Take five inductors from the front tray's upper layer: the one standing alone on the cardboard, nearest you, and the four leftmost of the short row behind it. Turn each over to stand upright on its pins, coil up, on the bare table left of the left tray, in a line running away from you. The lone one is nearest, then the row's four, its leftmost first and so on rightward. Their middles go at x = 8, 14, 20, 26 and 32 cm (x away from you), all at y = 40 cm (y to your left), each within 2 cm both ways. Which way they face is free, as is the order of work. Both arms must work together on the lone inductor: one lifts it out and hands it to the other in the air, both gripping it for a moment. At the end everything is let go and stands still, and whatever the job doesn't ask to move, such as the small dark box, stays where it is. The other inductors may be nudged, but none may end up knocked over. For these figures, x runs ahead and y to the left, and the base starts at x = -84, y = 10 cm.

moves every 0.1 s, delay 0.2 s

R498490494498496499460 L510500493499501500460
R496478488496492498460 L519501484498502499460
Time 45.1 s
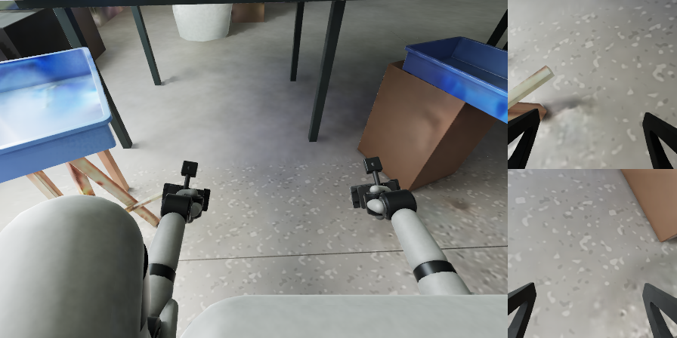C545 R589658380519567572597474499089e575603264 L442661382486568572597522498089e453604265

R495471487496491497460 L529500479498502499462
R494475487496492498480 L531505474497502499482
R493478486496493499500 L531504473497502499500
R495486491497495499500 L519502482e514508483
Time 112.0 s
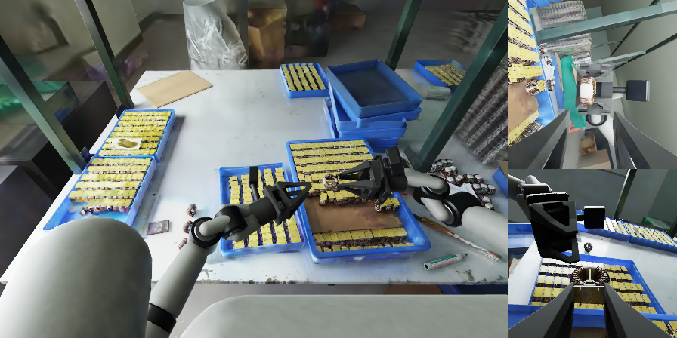C545 R547612350400507506504475597024e609575267 L532612346589486543497403475037e450605250

R496494501501500505500 L507500504
R497494501501500505500 L507500504
R499495501501500503500 L504501503
R501496502 L501501502
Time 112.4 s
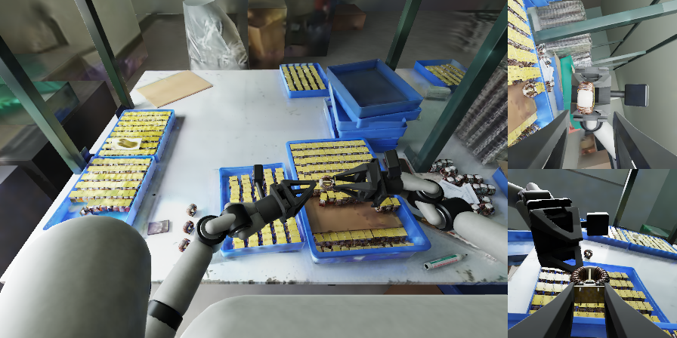C545 R545611349400502506505475597024e608578267 L535612347589486543497403475037e452605251

R502495503 L499502502
R502495503 L499501502
R502495502 L499501502
R501496501 L499501502
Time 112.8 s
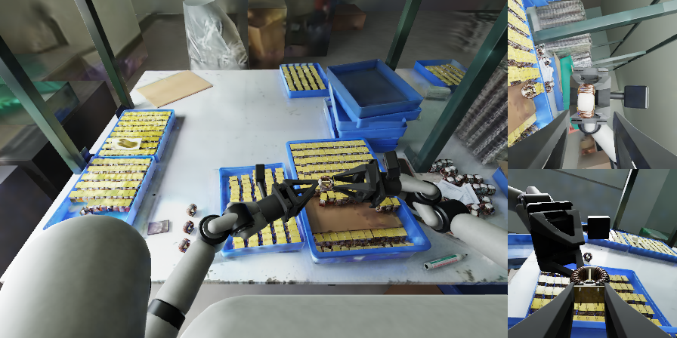C545 R545611349400501506505475597024e607578267 L535612347589486543497403475037e452605252

R500497501
R500497501
R500498500
hold
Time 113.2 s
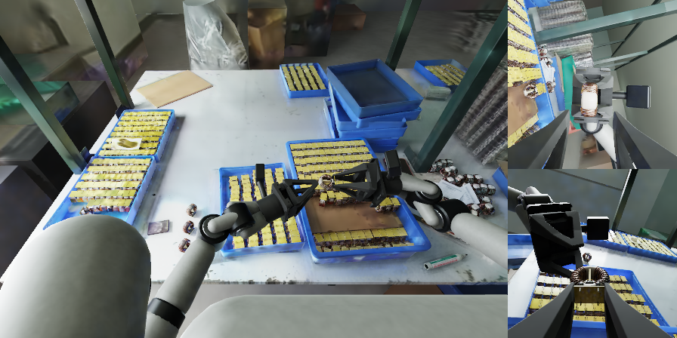C545 R545611350400500506506475597024e607578267 L535612347589488543499403475037e453605252

L507499504
L514499509
L518496509
L515494509
L511496506
L509497503
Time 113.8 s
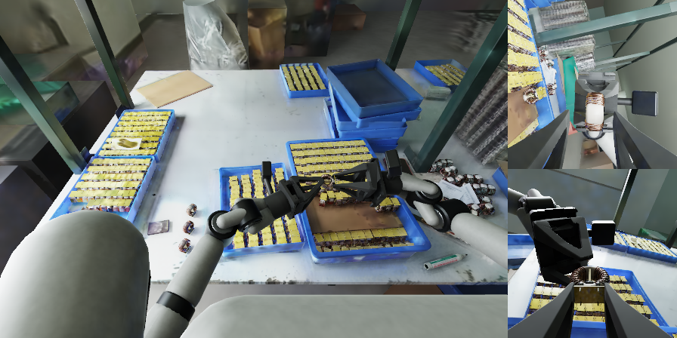C545 R545611350400500506506475597024e607578267 L540612351589488544499403475037e456606255

L505498501500500500495
L503498500501501500495
L501499500501501500490
L501498500500500499490
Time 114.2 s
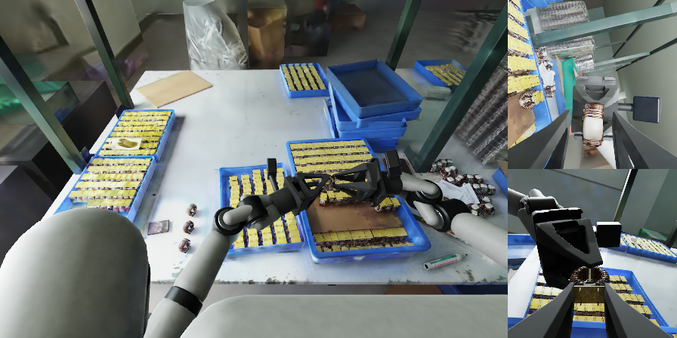C545 R545611350400500506506475597024e607578267 L542612352589488544500403475032e457606257

L502497498500500499490
L502497499500500499490
R500499500500500500514 L501498499500501499490
R500499500500500500512 L500499499500500499492
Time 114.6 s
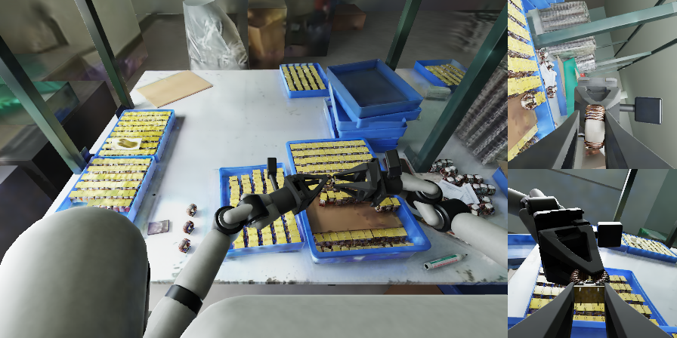C545 R546611350400501506506475597024e607578267 L542611352589488544500403474017e457606257

R500499500500500500509 L500500499500500499492
R501499500 L500498499500500499495
R506500500499500493500 L494498500501501508495
R511501500498501485500 L488500501502502516505
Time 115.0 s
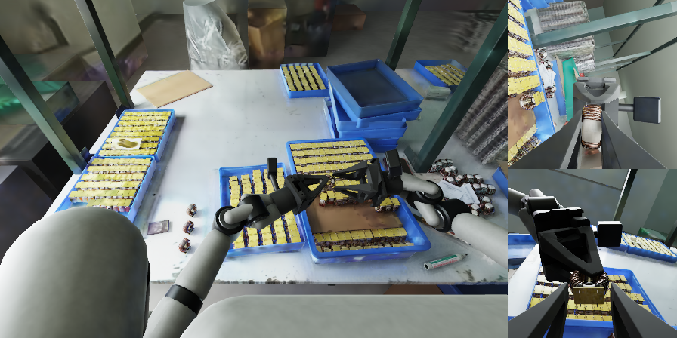C545 R546611350400501506506475597035e609577267 L542612352589488544499403474015e456605258

R518504500497502480500 L476501502503502521500
R522502500498501480500 L467499505504502521500
R520504500498501482500 L461500508503501519500
R517505500498501484500 L462501508503502517500
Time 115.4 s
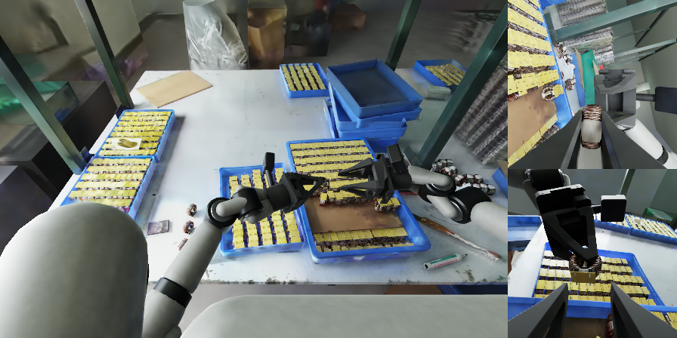C545 R551611350403521508502476597035e613569266 L535613352591508541521407471015e451603259

R514504500498501487500 L466501507502501514500
R514505501498501487500 L465501508502501514500
R515505501498502486500 L464501508502501514500
R514504501498501487500 L464501509502501514500
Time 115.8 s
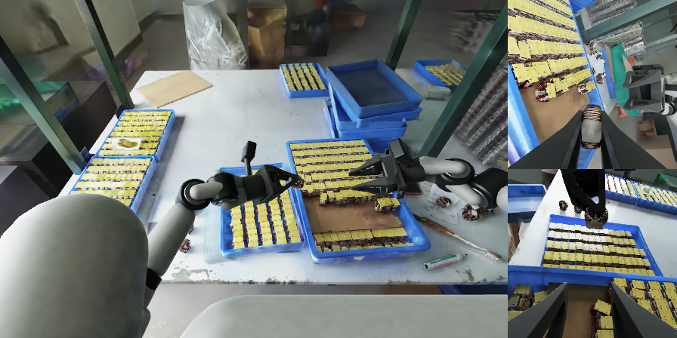C545 R557612350408539508499479598035e618560266 L522614355588525540539413468016e441597262

R515504502498501487500 L465502510502501514500
R516506502498501486500 L465503510502502515500e486485508
R514505501498501487500 L464503511503501515500
R514505502498501486500 L464505512502500515500
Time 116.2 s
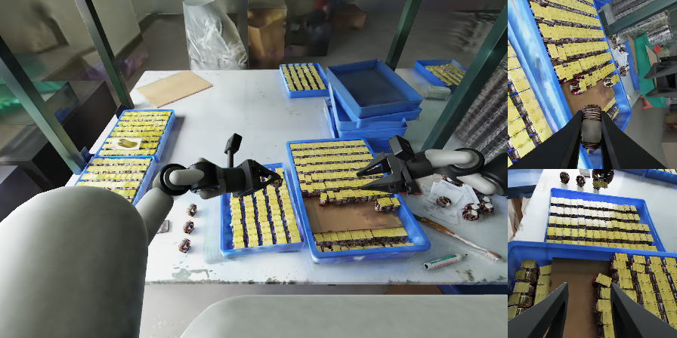C545 R563614351417555508497482598035e619554266 L509615358583540538553423465016e435591265

R515506502498501486500 L464508511502501515500
R514505503499501487500 L464506512502501514500
R515506503499502487500 L464506512502501514500
R514507502498502486500 L464507512502501514500
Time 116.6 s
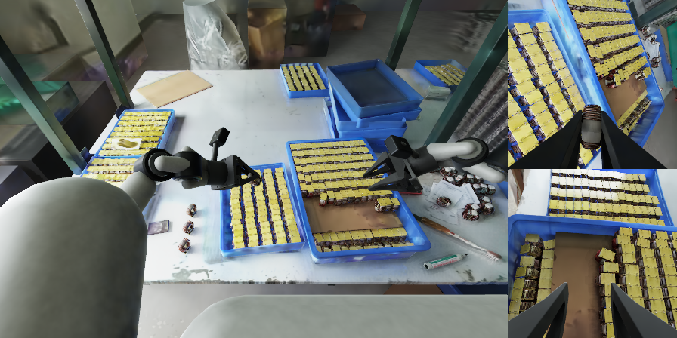C545 R568615352427568507495485599035e620549266 L496618362574554539567436462016e430585268

R513506502498501487500 L466508512502501514500
R513506503499501487500 L466509511502501514500
R514508503499501486500 L467512510502502514500
R512508502498500487500 L468512510501501514500
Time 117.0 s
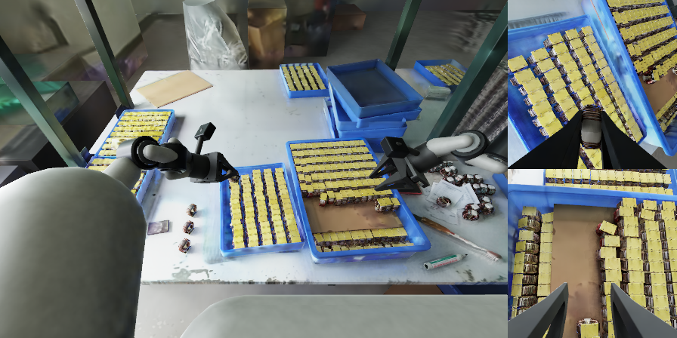C545 R574618354441580507495487599035e620546267 L483622367564566541577451459016e426579271

R512508502498501487500 L469513511502501514500
R510509503498501487500 L470514512502501514500
R508509502498500488500 L470515511502501513500
R508510503498500488500 L472516511502501513500
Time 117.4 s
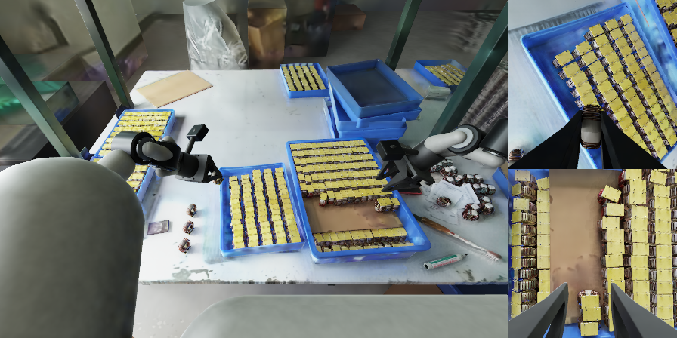C545 R579622354456590506495491599035e619546268 L470629371550576541584468457016e425574274

R509511503499501487500 L474519512503501514500
R507510502499501488500 L476519511502501513500
R506510501498501488500 L482522509502501512500
R506511502498501487500 L485524510503501513500
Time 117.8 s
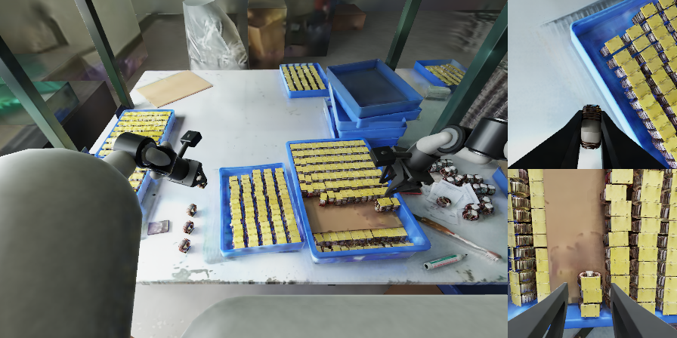C545 R583626355472596504495495600035e618547270 L459638374535584542588486455016e425572277

R504511503499500488500 L487525508502501512500
R502506502500500493500 L492514505501501507500
R503507502499501492500 L495509506502500503500
R506509501499501490500 L495510506
